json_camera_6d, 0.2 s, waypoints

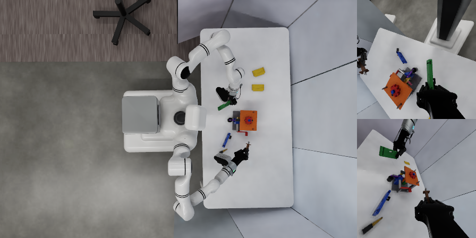R 400 184 1813, 67 -56 50, 68 19 -71, 9. L 321 -104 1884, 6 39 92, -47 -80 37, 10. Camera 2007, 0 -3 -100
{"right": {"position": [0.400, 0.184, 1.813], "rotation": [-0.298, -0.809, -0.506, 0.683, 0.190, -0.706], "gripper": 0.009}, "left": {"position": [0.321, -0.104, 1.884], "rotation": [-0.881, 0.454, -0.134, -0.470, -0.803, 0.366], "gripper": 0.010}}

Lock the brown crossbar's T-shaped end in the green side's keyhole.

{"right": {"position": [0.379, 0.144, 1.815], "rotation": [-0.537, -0.751, -0.385, 0.585, -0.003, -0.811], "gripper": 0.000}, "left": {"position": [0.320, -0.102, 1.884], "rotation": [-0.880, 0.454, -0.137, -0.471, -0.803, 0.366], "gripper": 0.000}}
